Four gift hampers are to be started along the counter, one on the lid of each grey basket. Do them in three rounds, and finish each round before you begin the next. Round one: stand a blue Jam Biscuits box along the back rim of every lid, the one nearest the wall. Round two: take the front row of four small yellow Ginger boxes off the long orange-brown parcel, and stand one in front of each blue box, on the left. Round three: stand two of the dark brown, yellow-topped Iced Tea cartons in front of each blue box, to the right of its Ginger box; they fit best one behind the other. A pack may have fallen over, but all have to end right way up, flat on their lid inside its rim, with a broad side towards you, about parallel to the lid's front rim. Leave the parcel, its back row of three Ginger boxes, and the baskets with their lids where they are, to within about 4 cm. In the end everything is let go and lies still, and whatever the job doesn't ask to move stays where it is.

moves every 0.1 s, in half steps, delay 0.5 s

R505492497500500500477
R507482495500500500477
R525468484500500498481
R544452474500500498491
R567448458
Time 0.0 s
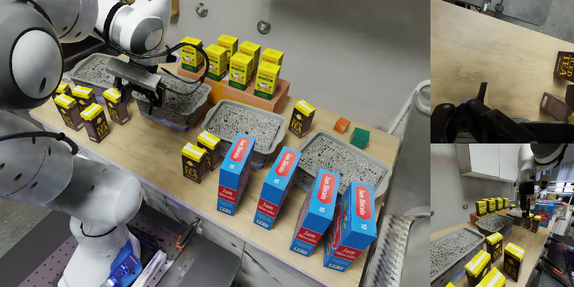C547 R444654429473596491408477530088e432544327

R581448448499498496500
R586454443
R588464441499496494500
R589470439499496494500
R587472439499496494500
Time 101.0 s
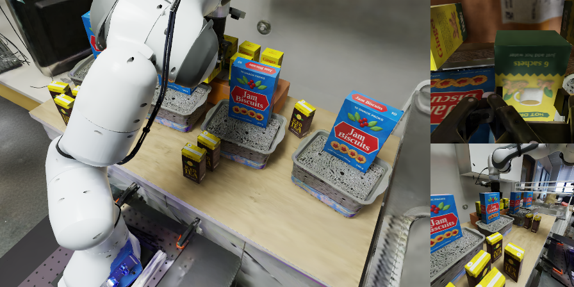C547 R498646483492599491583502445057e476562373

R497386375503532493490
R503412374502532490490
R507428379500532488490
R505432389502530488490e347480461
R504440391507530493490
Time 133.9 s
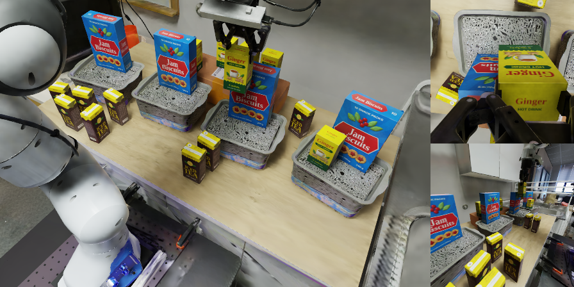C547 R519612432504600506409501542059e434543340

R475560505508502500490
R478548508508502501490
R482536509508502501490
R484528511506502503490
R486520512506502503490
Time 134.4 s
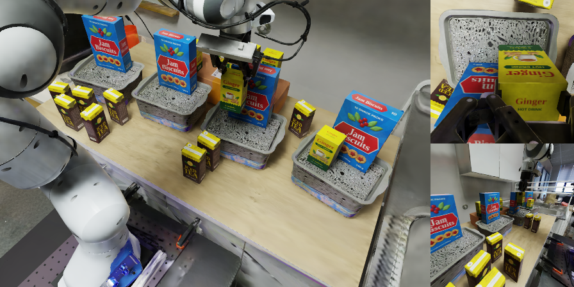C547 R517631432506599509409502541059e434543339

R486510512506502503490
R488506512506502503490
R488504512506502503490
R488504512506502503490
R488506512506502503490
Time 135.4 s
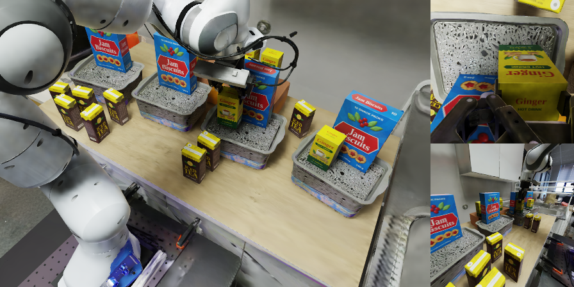C547 R515645432507599510409502540059e435543340

R488488510504502503490
R488488510
R488488508
R491488506
R495488503
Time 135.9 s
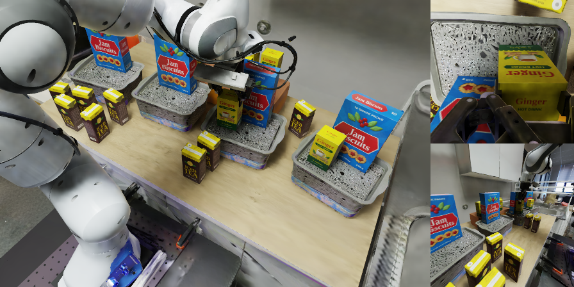C547 R515647432507599511409502541059e435543340

R498490500
R500494498
R501498496
hold
R499500496
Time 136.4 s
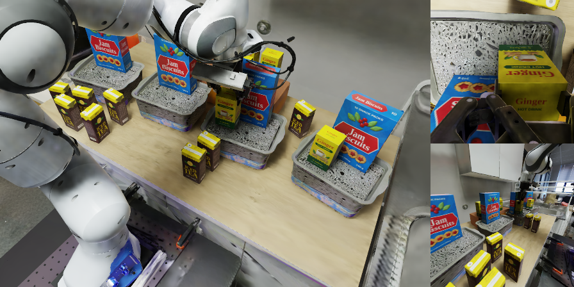C547 R514647434506599512409500541059e435543340

R501500496
hold
hold
hold
hold
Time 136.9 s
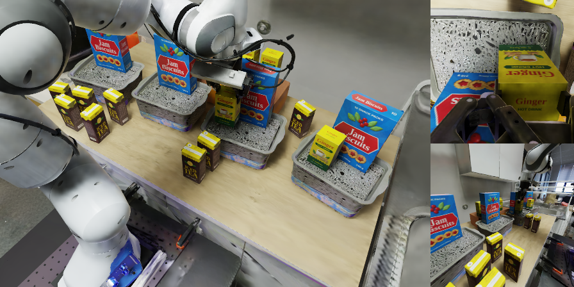C547 R513646434506599513409500541059e434543340

hold
hold
hold
R500510498504502501490
R499518496506504499490
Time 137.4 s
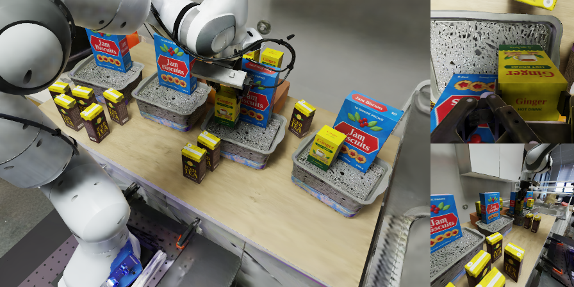C547 R513646433506599512409500541059e434543340

R499526496506504499490
R498534498506502499490
R500534498
R500532500
R502524502
R504518503
R504514503505500497529
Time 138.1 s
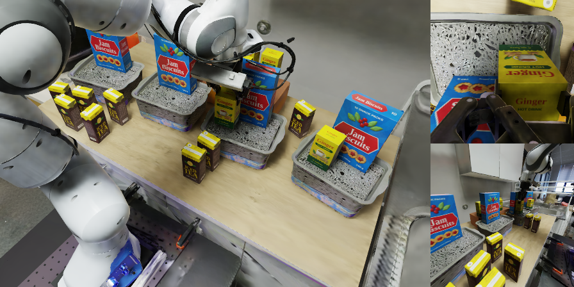C547 R513647433505599513409499543059e434543340

R503512505505500497529
R504512503505498497529
R504512503502498498521
R500512500502498498512
R500510500
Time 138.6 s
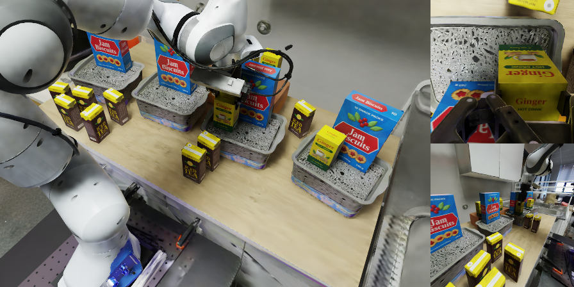C547 R513650433505599513410499543059e435543340

R500506500
hold
hold
hold
hold
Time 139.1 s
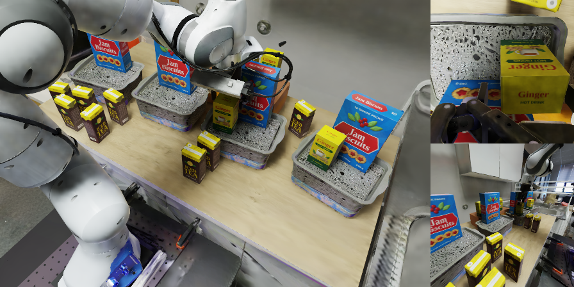C547 R513651433506599515410499543088e435543340

hold
R497498504
R497488504
R499476504
R499450504500502500500
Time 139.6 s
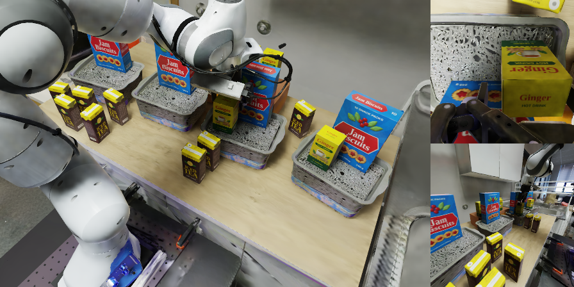C547 R513651433506599515409499542088e435543340

R500426502498504500500
R496390509496510499500
R495364515494516497500
R498352534493520495500
R501354547491522492500
R511386559489518494500
R522416567487514493500
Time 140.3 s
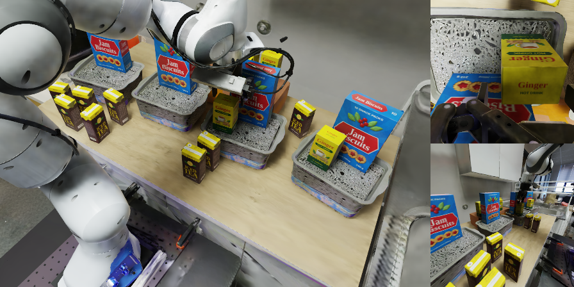C547 R514646434507598516409499542088e434543339

R532456577486510497500
R540482587488508500500
R544496592488506500500
R545510594490504500500
R543516594490502500500
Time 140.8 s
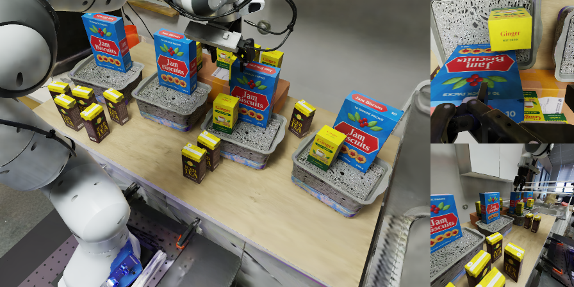C547 R513622443510598516413501549088e432543339

R540520591491502502500
R539528587491502502500
R539534585491502502500
R539538583492502500500
R535542574492504500500
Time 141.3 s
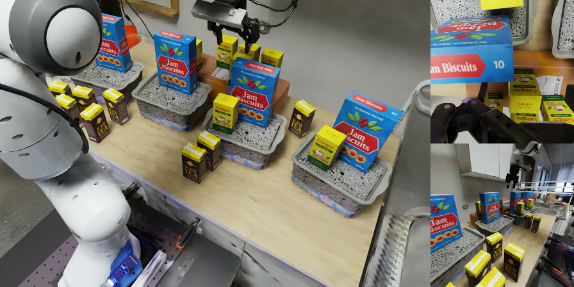C547 R517618459510598515413501550088e442544350

R533542563494504501500
R529538550494504501500
R527532540494504499500
R524524533494506497500
R520516524496506497500
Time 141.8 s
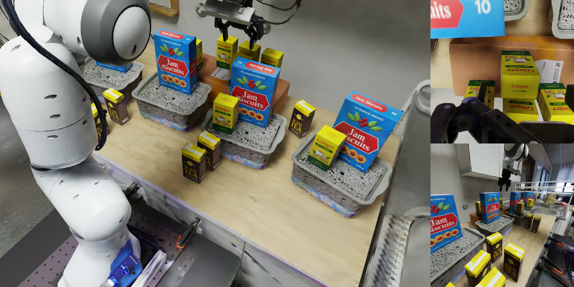C547 R522625475507599515412499548088e454548362

R517512517497506495500
R517510509497506495500
R515512507497506495500
R515514505497506495500
R515516505497506493500
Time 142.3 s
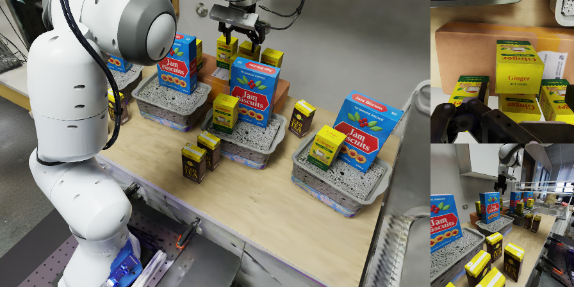C547 R524633483504599514412498547088e461553371

R515514505497504493500
R514510503497504493500
R512504500497506495500
R511500498497506495500
R511498496497506495500
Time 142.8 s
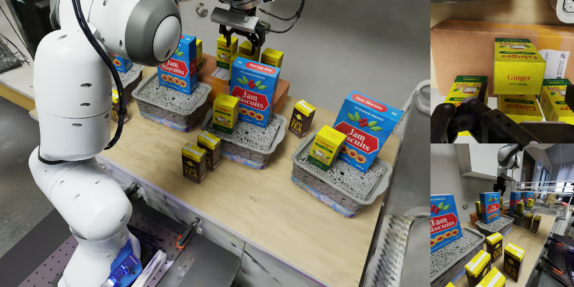C547 R525636485504599514412497547088e462554373

R511496496497506495500
R511496496497506495500
R509496498497504495500
R506498499
R504498499
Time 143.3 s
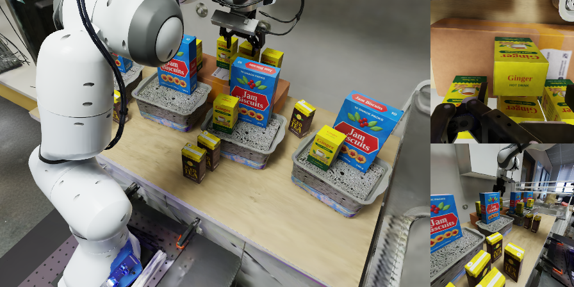C547 R525638486504599514412497547088e463555374

R504500499
R503500496
R503502496
hold
hold
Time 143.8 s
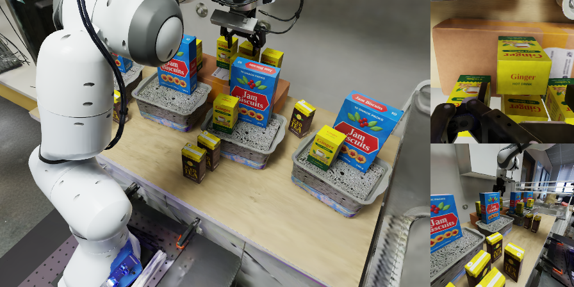C547 R526638486507599512413500549088e463555374

hold
hold
hold
hold
hold
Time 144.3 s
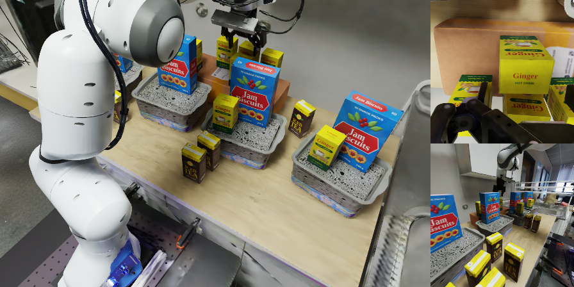C547 R527638486507599512413500549088e463555374

R498516500
R498534500
R498552500
R498564500
R500560502
R500552500
R500532500
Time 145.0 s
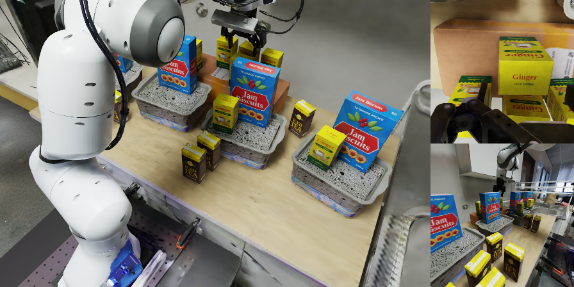C547 R526638485506599512413500549088e463556374

R500516498
R500506498505500497460
R500502498505500497460
R500502498505500497460
R499502494503500496460
